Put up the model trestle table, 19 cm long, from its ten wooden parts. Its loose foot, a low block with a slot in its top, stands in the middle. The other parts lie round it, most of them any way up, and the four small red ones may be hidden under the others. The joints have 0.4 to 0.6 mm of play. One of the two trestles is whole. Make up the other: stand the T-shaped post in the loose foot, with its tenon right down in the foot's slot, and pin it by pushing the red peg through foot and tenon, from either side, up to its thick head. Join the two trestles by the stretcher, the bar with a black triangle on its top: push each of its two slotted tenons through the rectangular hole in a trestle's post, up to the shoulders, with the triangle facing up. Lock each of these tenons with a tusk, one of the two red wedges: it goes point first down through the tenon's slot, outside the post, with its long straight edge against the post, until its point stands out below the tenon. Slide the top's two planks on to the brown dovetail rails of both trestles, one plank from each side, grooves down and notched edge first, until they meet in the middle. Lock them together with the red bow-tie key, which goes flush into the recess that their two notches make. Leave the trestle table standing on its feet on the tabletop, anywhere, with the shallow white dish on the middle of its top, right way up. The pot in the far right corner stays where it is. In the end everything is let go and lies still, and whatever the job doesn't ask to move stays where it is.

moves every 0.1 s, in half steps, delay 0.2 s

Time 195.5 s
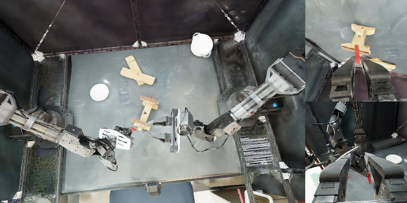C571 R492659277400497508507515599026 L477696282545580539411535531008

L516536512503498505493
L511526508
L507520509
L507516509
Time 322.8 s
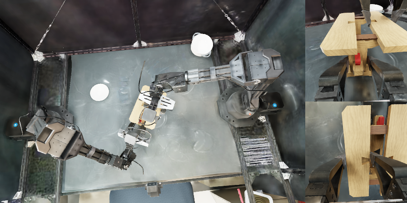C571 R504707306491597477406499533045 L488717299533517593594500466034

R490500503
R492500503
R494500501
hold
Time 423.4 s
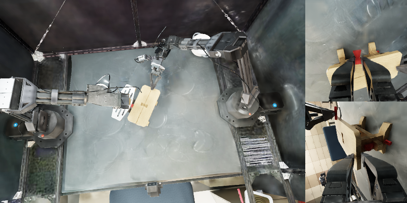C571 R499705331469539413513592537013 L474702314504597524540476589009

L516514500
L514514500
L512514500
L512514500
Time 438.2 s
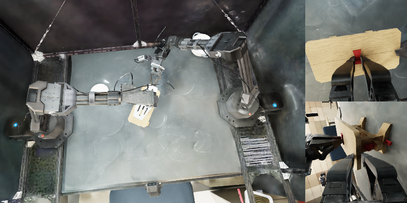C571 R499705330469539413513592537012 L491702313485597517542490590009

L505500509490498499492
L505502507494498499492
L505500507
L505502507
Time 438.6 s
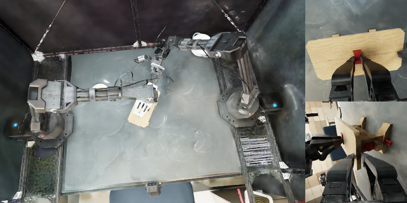C571 R499705330469539413513592537012 L490703313485598510542497591009

L505502507
L503500506
L503500506
L503502506
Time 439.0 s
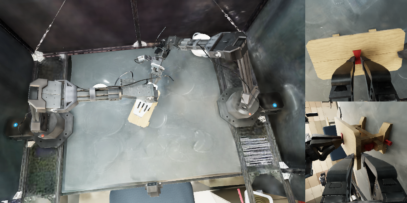C571 R499705330469539413513592537012 L491703313485599509542498591009

L503500505
L501500504
L501500504
L501500504
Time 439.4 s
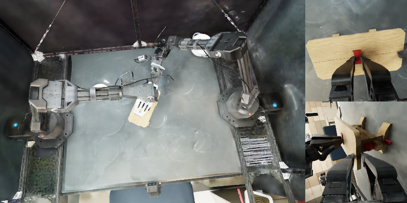C571 R499705331469539413513592537012 L491703313485599508542499591009

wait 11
L500500500500500500514
L500500500500500500512
L500500502500500500509
hold
hold
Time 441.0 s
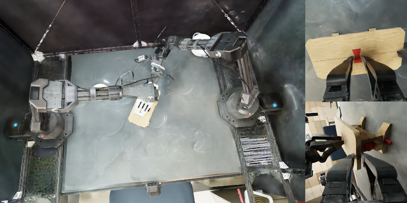C571 R499705331469539413513592537012 L491703313486599508542498591019

hold
L496498501
L496498501
L498494502
L498492502
L500488502
L500486502
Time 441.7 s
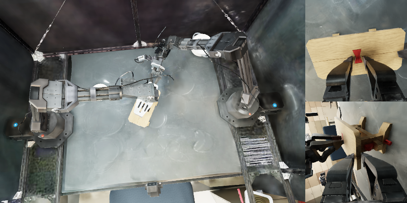C571 R499705331469539413513592537012 L491703313485599508542499591019

L500484502
L500482502
L500484502
L499482504
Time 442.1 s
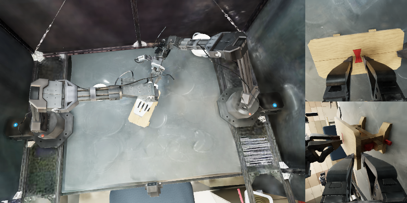C571 R499705331469539413513592537012 L491701313485598508541499591019

L499484504500500498480
L499484504500500498480
L502486502501502496492
L502490502
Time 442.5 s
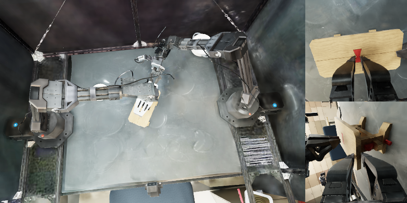C571 R499705331469539413513592537012 L491701313484598508541499591004

L499492504
L499492504
L497498504
L495502503
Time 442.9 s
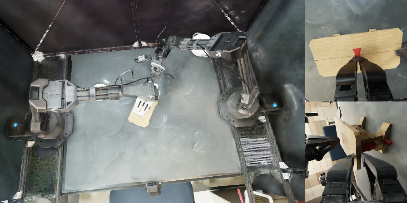C571 R499705331469539413513592537012 L491700313485599508542499591000

L496506501
L496508501
L494510503
L494510503
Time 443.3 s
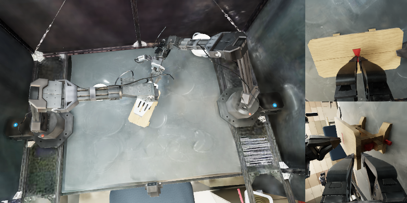C571 R499705331469539413513592537012 L491701313485599508542499591000

L492508501
L492506501
L494508501
L492506501
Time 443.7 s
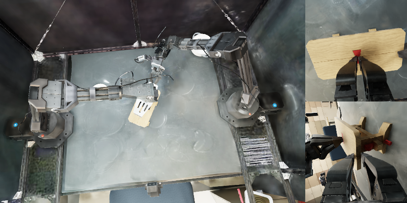C571 R499705331469539413513592537012 L491703313486599508542498591000

L494506501
L492506501
L492508501
L492506501
L494508501
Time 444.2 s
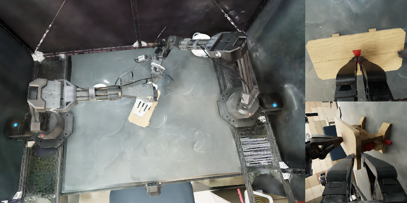C571 R499705331469539413513592537012 L491703313487599508542498591000

L500500500500500500500
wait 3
L500490500
L500482500
L500472498
L504462501
L506468499
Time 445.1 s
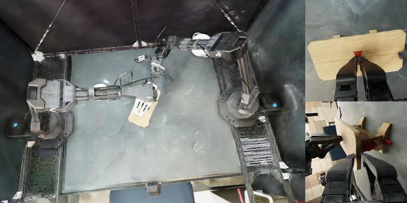C571 R499705331469539413513592537012 L490702313485599508542499591000

L508474499
L510478499501502494500
L510478501501502494500
L510480499501502494500
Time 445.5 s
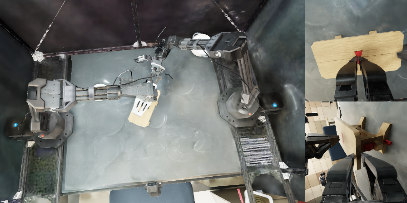C571 R499705331469539413513592537012 L489701313484598508542499591000

L508480501
L506484499
L504488501
L502494500
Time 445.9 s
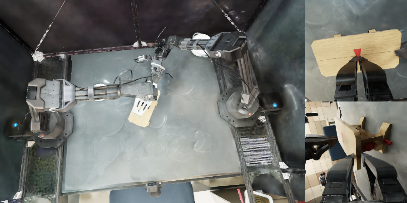C571 R499705331469539413513592537012 L490699313486599508542499591000

hold
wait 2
R500500500500500500517
R500502500500500500517
R500498498500500500513
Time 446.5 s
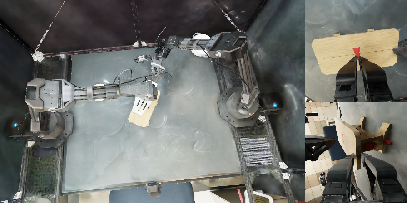C571 R499705331469539413513592537013 L491698313487599509542498591000

hold
hold
hold
R501500496
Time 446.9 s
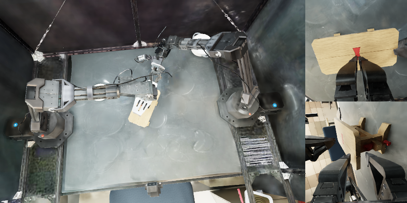C571 R499705331468539414513592537027 L491698314487599509542498591000

R503498505 L502492498
R506494513 L502484500500502498500
R511488526 L488470502500504498518
R513484538 L473458506498502500518
R512482544 L453452508498502502513
R511482538 L436456513495502505500
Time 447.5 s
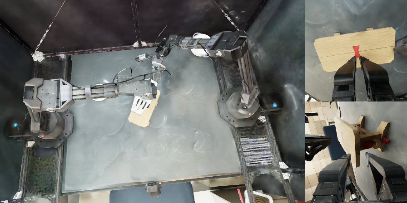C571 R500704333469539413513592537027 L490694314488599509544497590010

R510484532 L435462517495502505500
R505488523 L431470521495500505500
R504490517 L427474520495500505500
R502492514 L423472520495502505500
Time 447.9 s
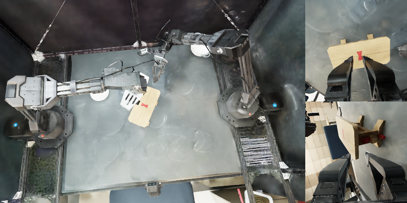C571 R502702339469539413513592537027 L481684315488599507546499589017

R503494510 L445486515495500505500
R499496508 L445490515495500505500
R497496506 L435490517493500505500
R499498506 L424484524493500505500
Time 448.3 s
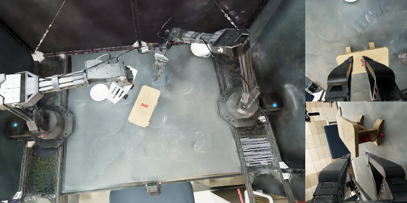C571 R503701340469539413513592537027 L471678318488599506548501588017

R497496504 L445494519493498505500
R499496504 L445500519493498507500
L436502521491498509500
L423500530489498509500
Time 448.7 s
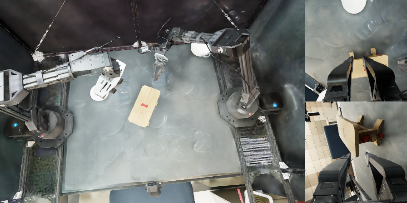C571 R503701341469539413513592537027 L460673321488599503549503587017

L446506523493498507500
L448516527488496511500
L441526530484498514500
L432526539482496514500
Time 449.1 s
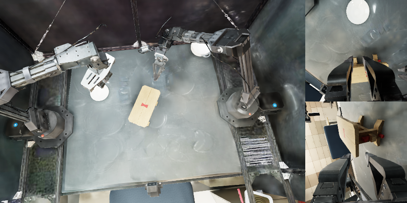C571 R503701341469539414513592537027 L450670326487599499549507587017

L437540544477496517500
L443554545471498520500
L457556536473498520500
L469568536471498522500
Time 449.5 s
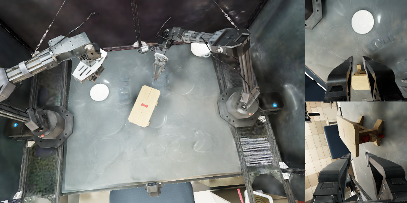C571 R503701341469539414513592537027 L440673332482598489549518585017

L479580535466500524500
L485572532471500520500
L496572532471500518500
L504578533472502516500
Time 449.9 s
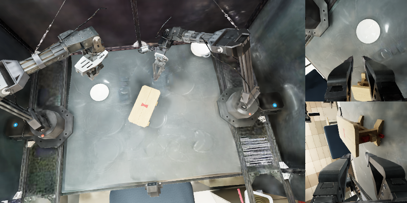C571 R503701341469539414513592537027 L435682339472592474547537580017

L504580531472502516500
L506582531472502514500
L510584530474504513500
L511582526474504511500
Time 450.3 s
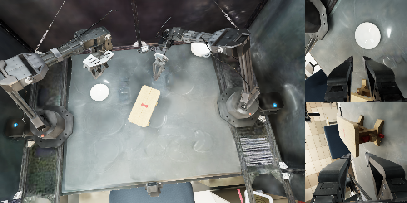C571 R503701341469539414513592537027 L436693344465585462546552572017

L508560517481502509500
L506552515485500508500
L504548513487500506500
L505546511487500506500
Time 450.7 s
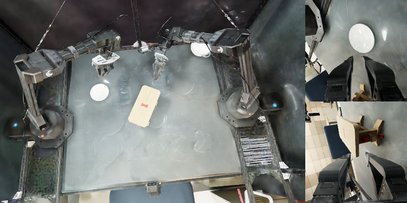C571 R503701341469539414513592537027 L438704349460579453546562564017

L503540508489500507500
L501536506491500505500
L501532506491500505500
L499524504494498503500
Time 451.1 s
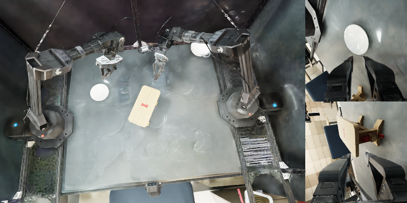C571 R503701341469539414513592537027 L439709351458575450546566560017

L497522504493498505500
L499524504493498505500
L499528504493498505500
L498526502494498503500
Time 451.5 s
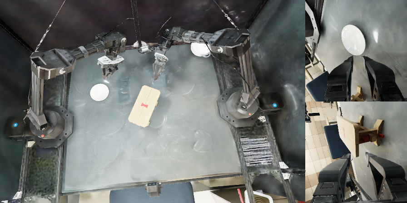C571 R503701341469539414513592537027 L440712352457574448547567558017

L496520501495498503500
L494516501495498503500
L496514499
L496514497
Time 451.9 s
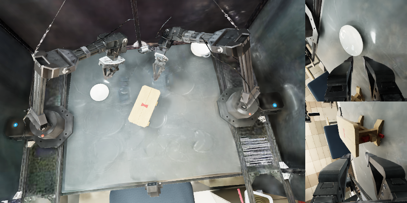C571 R503701341469539414513592537027 L441714352457573447547568556017

L494514497497498506500
L494510499
L496506499
hold
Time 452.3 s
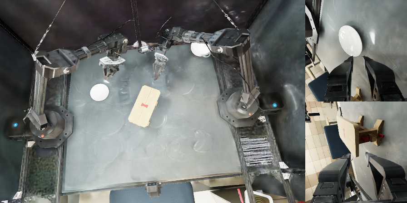C571 R503701341469539414513592537027 L441715352456572446546569556017

hold
hold
hold
hold
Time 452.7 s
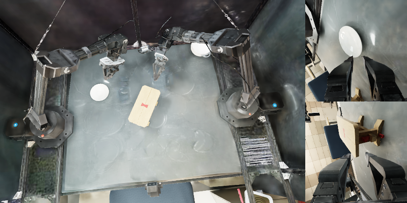C571 R503701341469539414513592537027 L440716352456572446545570556017

L503506492500506500500
L508512489500514498500
L505526480500524498500
L504534472498532500500
L504528474498526502500
L499526478498518502500
L493522481498514502500
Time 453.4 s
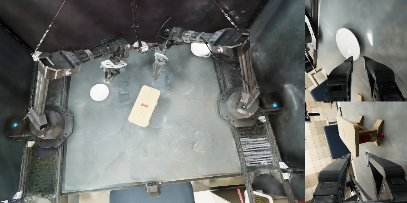C571 R503701341469539414513592537027 L441719350450572452552569550017

L490522483500510500500
L492518483500510500500
L496514485498510500500
L496510487498508500500
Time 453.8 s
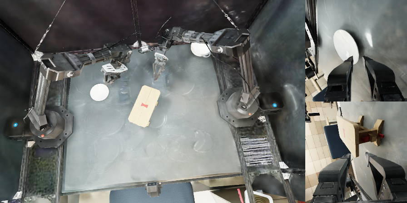C571 R503701341469539414513592537027 L440723348447572455554570547017

L494510487
L494510487
L495506489
L499500492
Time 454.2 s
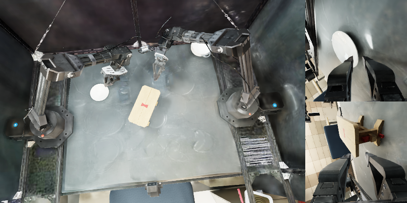C571 R503701341469539414513592537027 L438726347446571456555570546017

L501498494
L501498492
L501498494
L501498494
L503498494
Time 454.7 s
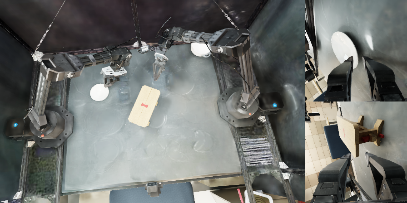C571 R503701341469539414513592537027 L438726346446571456555570546017

L503498496
L503496496
hold
hold
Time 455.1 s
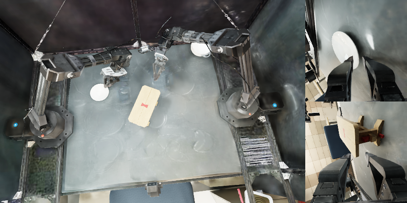C571 R503701341469539414513592537027 L438726345445571456555570544017

hold
hold
hold
L500498502502500500483
L500500502502500500483
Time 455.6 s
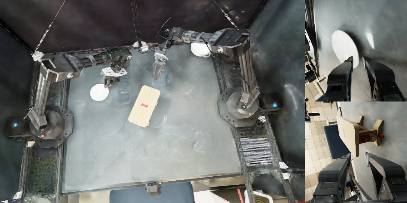C571 R503701341469539414513592537027 L438726345445571456556570544017

L500498502502500500494
hold
hold
hold
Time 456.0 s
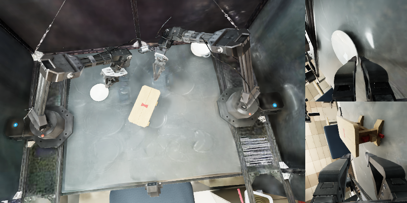C571 R503701341469539414513592537027 L438726345445572457556570545004

R508496503 L500494500
R515492506498502500500 L502486498498500498497
R534482517498508498500 L504468501
R551474525498510498500 L508452501
R561470541498512498500 L515434508
R564476549496510497500 L520424513
R548486535496506497500 L519442511
